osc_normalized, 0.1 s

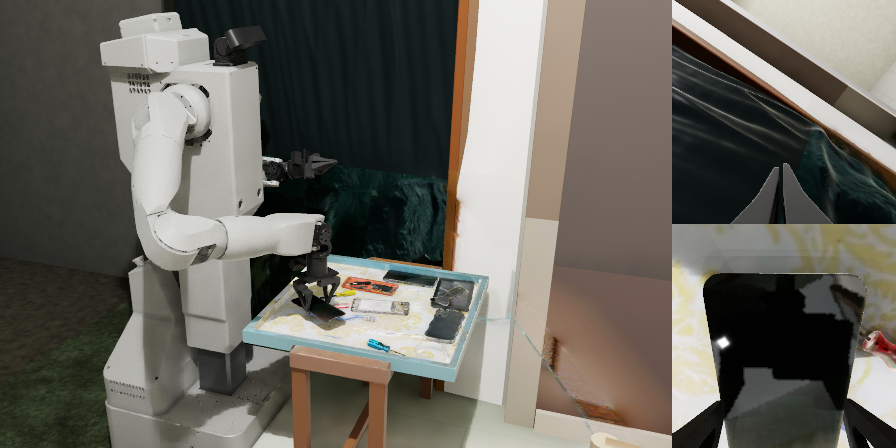R 406 -142 51, -1 -1 -100, 51 86 -1, 73. L 303 261 344, 97 0 26, 22 -52 -83, 3. Camera 1020 -1649 877, -33 88 -34, 94 35 0

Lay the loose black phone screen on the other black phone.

[0.044, 0.080, 0.000, -0.005, -0.005, 0.026, -0.53, 0.000, 0.000, 0.000, 0.000, 0.000, 0.000, 0.94]
